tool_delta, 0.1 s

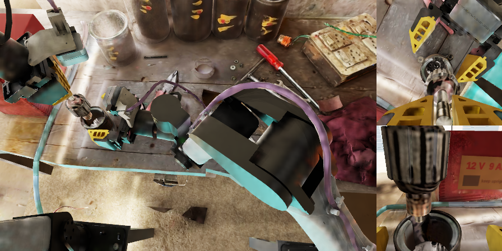R -223 460 231, -98 -3 20, 20 -1 98, 79. L -242 346 226, 29 95 8, 44 -6 -90, 10. Camera 547, -4 92 40, 100 5 0

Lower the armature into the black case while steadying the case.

R482496511501494503501 L500497506505504502490
